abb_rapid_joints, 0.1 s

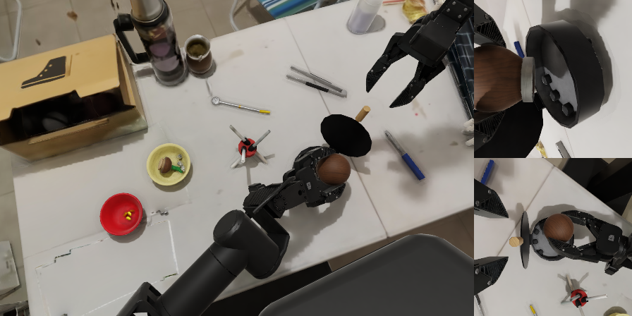R joints 35 -116 -18 -97 -32 -22 70, 387 -324 275, -18 29 -94, 86 51 -1, 51. L joints 163 166 117 -105 165 -24 30, 298 -239 106, 17 -87 -46, 94 0 35, 80. Camera 166 63 862, 30 -10 -95, -32 -95 0
T_ROB_R: MoveAbsJ [34.8,-116.2,-17.6,-96.8,-32.4,-21.6,70.1], vmax, fine, tool0;
T_ROB_R: g_MoveTo 50.9;
T_ROB_L: MoveAbsJ [163.5,165.5,116.7,-105.1,165.1,-23.8,29.9], vmax, fine, tool0;
T_ROB_L: g_MoveTo 79.5;

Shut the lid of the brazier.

T_ROB_R: g_MoveTo 49.9;
T_ROB_L: MoveAbsJ [166.8,165.9,120.8,-102.9,170.6,-20.8,27.5], vmax, fine, tool0;
T_ROB_L: g_MoveTo 38.4;
